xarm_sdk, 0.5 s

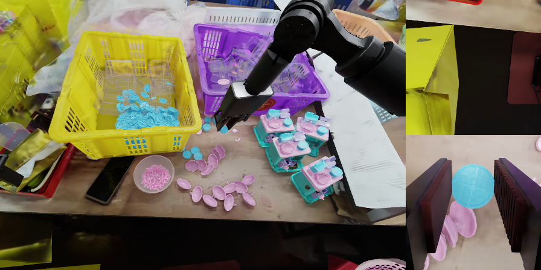R 557 -55 103, 24 8 -97, 17 -98 -4, 28. L 366 465 179, -2 -2 -100, 0 -100 2, 86. Camera 211 83 576, 55 -11 -83, -8 -99 8
right.set_servo_cartesian([557.4, -54.7, 103.2, -177.4, -14.6, 9.2])
right.set_gripper_position(279)
left.set_servo_cartesian([366.0, 464.8, 178.7, 178.9, 1.0, 0.2])
left.set_gripper_position(850)

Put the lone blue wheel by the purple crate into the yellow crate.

right.set_servo_cartesian([547.2, -42.1, 167.3, -174.7, -17.8, 9.0])
right.set_gripper_position(228)
left.set_servo_cartesian([366.3, 464.5, 179.0, 178.9, 0.9, 0.2])
